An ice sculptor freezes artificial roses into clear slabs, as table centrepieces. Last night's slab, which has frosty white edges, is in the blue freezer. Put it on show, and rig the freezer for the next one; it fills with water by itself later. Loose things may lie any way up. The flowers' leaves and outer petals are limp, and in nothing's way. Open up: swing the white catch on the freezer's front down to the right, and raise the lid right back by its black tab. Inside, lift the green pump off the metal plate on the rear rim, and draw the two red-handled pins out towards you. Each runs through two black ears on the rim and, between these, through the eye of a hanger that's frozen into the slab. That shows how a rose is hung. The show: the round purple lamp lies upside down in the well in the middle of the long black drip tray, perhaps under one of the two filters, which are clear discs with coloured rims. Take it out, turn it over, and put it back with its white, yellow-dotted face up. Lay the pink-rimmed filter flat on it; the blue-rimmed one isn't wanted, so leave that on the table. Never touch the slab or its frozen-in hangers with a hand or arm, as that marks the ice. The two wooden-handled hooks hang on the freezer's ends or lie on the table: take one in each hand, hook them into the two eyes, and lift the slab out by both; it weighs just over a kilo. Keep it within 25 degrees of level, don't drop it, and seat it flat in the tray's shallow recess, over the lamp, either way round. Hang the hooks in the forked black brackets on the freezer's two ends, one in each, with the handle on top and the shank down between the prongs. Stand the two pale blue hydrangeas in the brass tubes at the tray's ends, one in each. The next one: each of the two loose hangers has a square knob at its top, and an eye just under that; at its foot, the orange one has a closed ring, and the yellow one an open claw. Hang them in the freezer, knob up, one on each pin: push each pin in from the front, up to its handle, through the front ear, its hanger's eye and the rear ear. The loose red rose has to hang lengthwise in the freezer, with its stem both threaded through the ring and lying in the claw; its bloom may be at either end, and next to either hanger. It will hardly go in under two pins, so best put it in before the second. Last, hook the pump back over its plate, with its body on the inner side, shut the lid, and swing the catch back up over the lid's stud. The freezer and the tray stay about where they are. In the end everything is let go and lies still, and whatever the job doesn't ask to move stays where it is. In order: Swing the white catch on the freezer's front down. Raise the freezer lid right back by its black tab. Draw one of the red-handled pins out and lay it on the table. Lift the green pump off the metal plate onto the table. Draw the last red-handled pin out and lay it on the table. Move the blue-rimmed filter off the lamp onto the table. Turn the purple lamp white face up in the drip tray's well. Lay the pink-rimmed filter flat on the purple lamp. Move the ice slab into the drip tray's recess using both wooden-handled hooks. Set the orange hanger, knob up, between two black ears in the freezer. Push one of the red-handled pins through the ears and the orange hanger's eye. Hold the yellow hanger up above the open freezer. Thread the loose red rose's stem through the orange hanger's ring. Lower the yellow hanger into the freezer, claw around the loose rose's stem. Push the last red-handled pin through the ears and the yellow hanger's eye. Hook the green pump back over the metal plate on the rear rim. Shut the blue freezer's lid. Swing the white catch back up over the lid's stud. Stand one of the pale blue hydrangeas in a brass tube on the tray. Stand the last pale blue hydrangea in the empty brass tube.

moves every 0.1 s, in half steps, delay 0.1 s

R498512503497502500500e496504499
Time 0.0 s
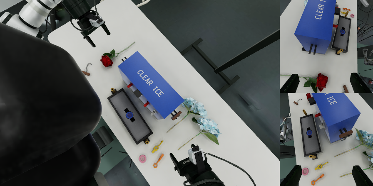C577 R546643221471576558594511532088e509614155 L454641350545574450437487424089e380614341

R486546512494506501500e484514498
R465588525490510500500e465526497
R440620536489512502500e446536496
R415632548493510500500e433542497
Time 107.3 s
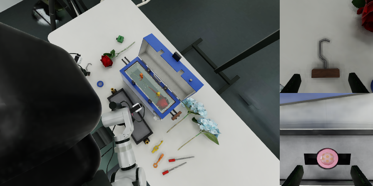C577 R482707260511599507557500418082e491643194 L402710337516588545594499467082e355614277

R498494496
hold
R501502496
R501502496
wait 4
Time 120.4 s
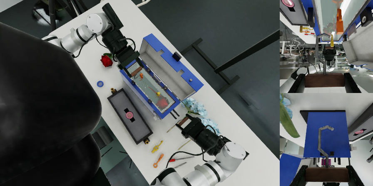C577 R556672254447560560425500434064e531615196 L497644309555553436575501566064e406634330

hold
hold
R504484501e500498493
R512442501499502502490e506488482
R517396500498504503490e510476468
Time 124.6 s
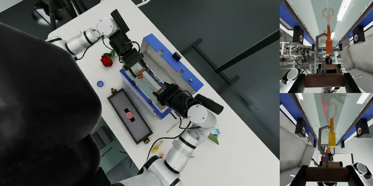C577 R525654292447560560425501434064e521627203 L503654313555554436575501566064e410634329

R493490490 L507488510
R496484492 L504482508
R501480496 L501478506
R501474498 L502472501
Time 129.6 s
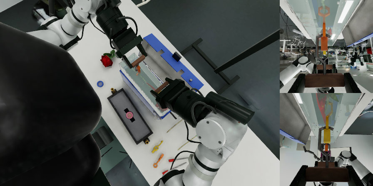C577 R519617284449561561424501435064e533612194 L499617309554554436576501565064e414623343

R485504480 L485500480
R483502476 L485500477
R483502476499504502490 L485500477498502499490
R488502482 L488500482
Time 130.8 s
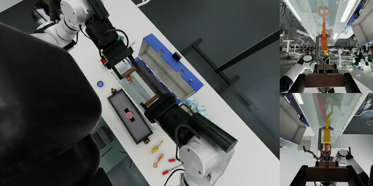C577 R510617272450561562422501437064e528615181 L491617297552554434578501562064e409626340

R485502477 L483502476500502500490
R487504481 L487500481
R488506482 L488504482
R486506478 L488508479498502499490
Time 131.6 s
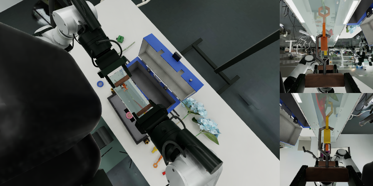C577 R503618263452561563421501439064e521617171 L484619289551554432580501560064e404628337

R494522488 L492520487500502500490
R492528487499504502490 L490526486
R489528487 L492526487
R491522489 L495520489
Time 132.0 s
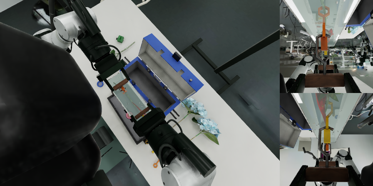C577 R501623261453561564420500440064e517618168 L482623286550554432580501560064e401630334

R493522490 L495520489
R493524490 L494524488
R491528489 L490526486
R489528487 L490526486499502502490
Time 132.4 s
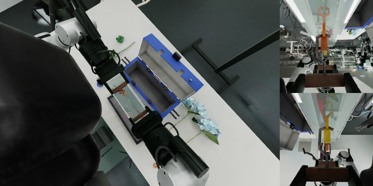C577 R499627259453561564420501440064e513620165 L481628284550554432580501560064e398632331

R493522490 L493520490
R491522491499504502490 L494522491
R493526490 L494526491
R489528487 L494528488
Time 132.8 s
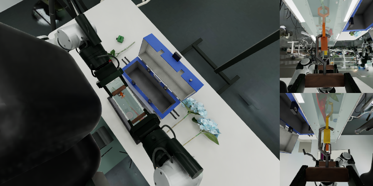C577 R498631257454561564419500441064e509621162 L480631283549554431581501559064e395633328

R489528487 L494528488
R491524491 L494522491
R491524491 L494522491499502502490
R491526491 L494524491
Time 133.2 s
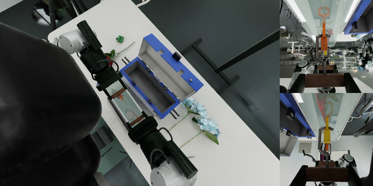C577 R497636255454561564419501441064e503623159 L478636281549554431581501558064e391634324

R491530489 L493528490
R489530487500502503490 L494528488
R491524491 L494524491
R491524491 L494522491
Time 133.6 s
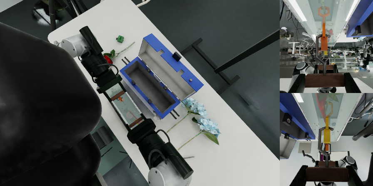C577 R495640253454561565419501442064e498623157 L477641279548554431582501558064e388634321

R491528491 L494526491
R490532490499502502490 L494528488
R490530490 L493528490
R491522491 L496522492
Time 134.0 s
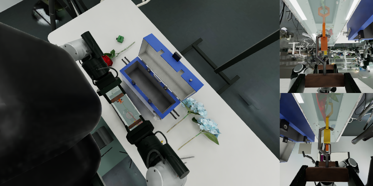C577 R494646251454561565418501442064e493624156 L475646277548554431582501558064e385635318

R492522494 L497520493500502500490
R493524495 L498522496
R493524495 L498522496
R495522497 L498522496
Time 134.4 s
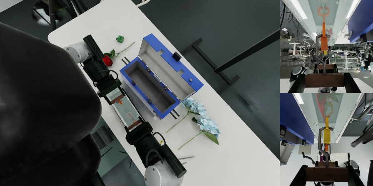C577 R493650250454560565418501442064e490624155 L475650277548554431582500557064e383635316

R495520497 L498518496
R495518497 L498516496
R497518498 L500516497
R496516499 L500516497
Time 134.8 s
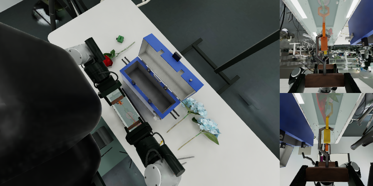C577 R493653250454560565418501442064e489625155 L475653276548554431582500557064e383635315

R496516499 L500514497
R496514499 L500512497
R497512498 L500512497
R497510498 L500510497
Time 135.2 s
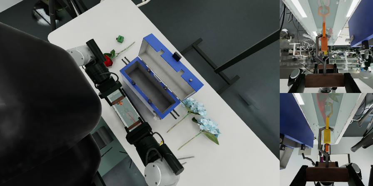C577 R493655250454561565418501442064e488625155 L475655276548554431582500557064e382635314

R496510499 L500510497
R496510499 L501510498
R496510499 L500508497
R496510499 L500506497
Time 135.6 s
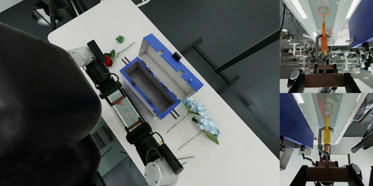C577 R493657250454561565418500443064e487626155 L475657276548554431582501557064e382635314

R496508499 L500506497
R496508499 L500508497
R496508499 L500508497
R496508499 L500506497
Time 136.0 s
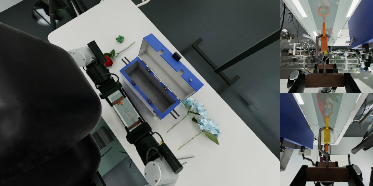C577 R493658250454561565418500443064e487626155 L475658276548554431582500557064e382635313

R498508499 L500506497
R498508499 L500506497
R496508499 L500508497
R496506499 L500508497
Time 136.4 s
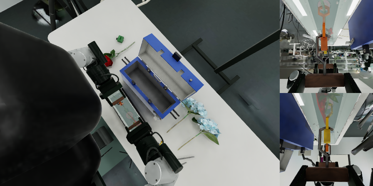C577 R493659250454561565418500443064e487626155 L475659276548554431582500557064e381635313

R496506499 L500508497
R496508499 L500506497
R496506499 L500504497
R496504499
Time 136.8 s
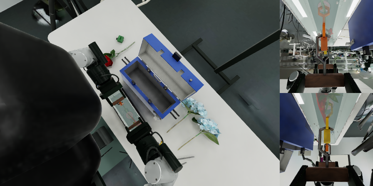C577 R493660250454561565418500443064e486626155 L475660276548554431582501557064e381635313

R496502499
R496502499
R496502499
R496502499
R496502499
R496500499
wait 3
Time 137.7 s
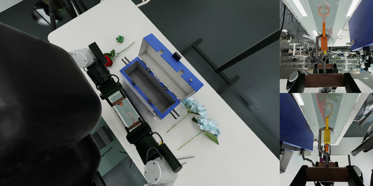C577 R493660250454561565418500443064e486626155 L475660276548554431582501557064e381635313

hold
R499508502500502500490 L500508500
R499516502 L500516500
R499518502 L500518500
R500516500 L500516500497500500490
R500516500 L501514498
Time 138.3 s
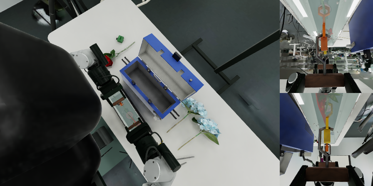C577 R492663250455561565418500443064e485627156 L474663276548554430582501557064e381635312

R500516500 L501514498
R502514504 L498512496
R507514505 L495512497
R513512506 L490512493
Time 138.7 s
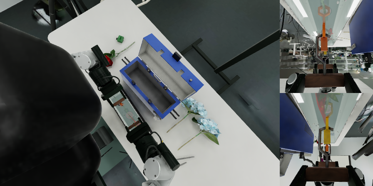C577 R492665250455560566418500443064e484627156 L475665276548553430582501557064e381635311

R517510507 L484512491
R520510509 L481510489
R519508511 L481506489
R517500510 L480500491
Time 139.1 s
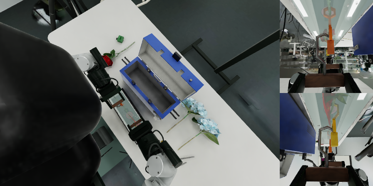C577 R496667253455560566418500443064e487629159 L472667273548552430582501557064e378634309

R517494507 L481494492
R515486503 L487486498
R511480498 L493478500
R507486497 L495488504
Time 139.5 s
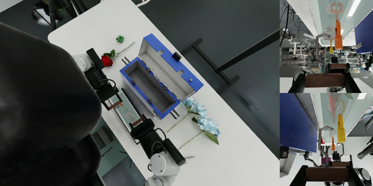C577 R497664254455560566417500444064e489629160 L470664272548552429582502557064e376633308

R507488497 L495488504
R507482497 L495482504
R507484497 L495484504
R508484499 L495484504
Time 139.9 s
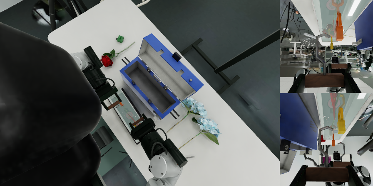C577 R498660254455560566418500443064e491628160 L469660271548552429582502557064e376633309

R508480499 L493480503
R508484499 L494484501
R507496497 L496496502
R505504496 L497504505
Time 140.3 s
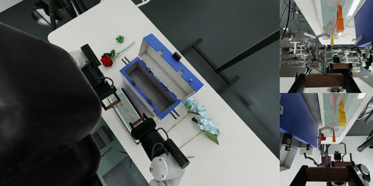C577 R498656255455560566418500443064e493628159 L469656271548552429582501557064e375633310

R505504496 L497504505
R505504496 L497504505
R505504496 L498504503
R505506496 L498506503
R505506496 L498506503
R505504496 L498504503
R504504498 L498504503
R504504498 L498506503
R504504498 L498504503
R504504498 L498504503
R502504497 L498504503
L498504503
L498504503
L498504503
L499504502
L499502502
hold
R507500493 L490500510
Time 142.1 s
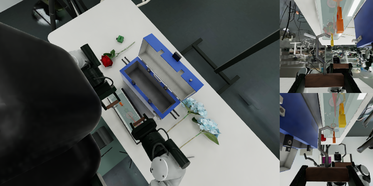C577 R499656254455561566418500443064e493627159 L468656271548553430582501557064e375632310

R512498486 L483498520
R515498482 L481498523
R510498485 L486500517
R512500486 L486500517
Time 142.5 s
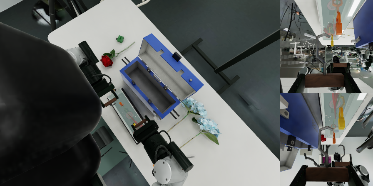C577 R501656252455561566418500443064e493626158 L466655275548553430582501557064e372630311

R513500485 L485498521
R517500483 L483500527
R511498488 L486502520
R514500490 L488504521502498501490
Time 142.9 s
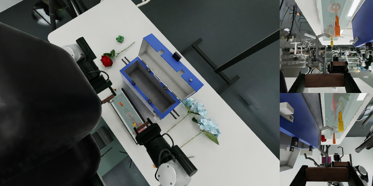C577 R504656248455561566418500443064e494625157 L463655279548553430582501557064e370627313

R517502490 L490504525
R521502488500498500490 L489506529
R515500493 L492504521
R518500496 L494506523500498503490
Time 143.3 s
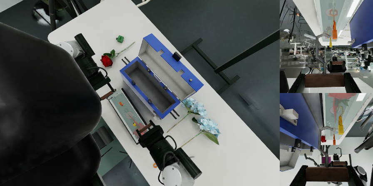C577 R507656246454561565418500443064e495624156 L461655283548553430582501557064e368626314

R521502495 L495506528
R523502495500498500490 L497508532500496500490
R517502497 L498506523
R517502500 L498506523
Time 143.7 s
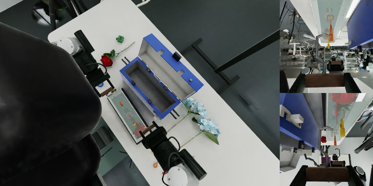C577 R511657245454561564419500442064e497624157 L460656288549553431581501559064e368625315

R520504502501498498490 L499506529
R523504502 L501508533502498501490
R516502502500498500490 L501506523
R515504503502496501490 L501506523
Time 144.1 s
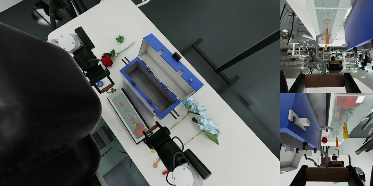C577 R514658245453561564419500441064e500624158 L460657293550554432581501559064e368624317

R519506504 L500506527500498500490
R524506505500498500490 L501506533
R517504504 L501506523
R515504506500496500490 L501506523500498500490
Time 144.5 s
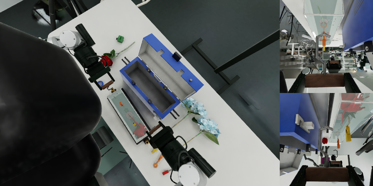C577 R518659245452561563420500440064e502624160 L460658297550554432580501560064e369624318

R517506504 L500506527
R521506505 L501506533500496500490
R515504503 L501504523
R517504504500496500490 L501506523
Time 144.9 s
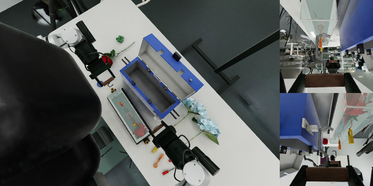C577 R521660245451561563421500439064e505624162 L461659302551553433579501561064e369624320

R519504504 L500506527
R524504505 L501506533502496501490
R517504504 L500506524
R515504506502498501490 L501506523
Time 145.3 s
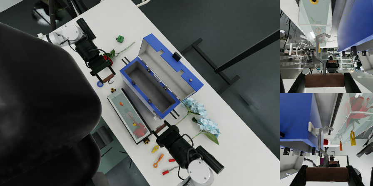C577 R525662246450561562422500437064e508624165 L461660308552554434578501562064e370624322

R518506506 L500506527
R521506505500496500490 L501506533500498500490
R514504505 L500504524
R515504506 L501504523
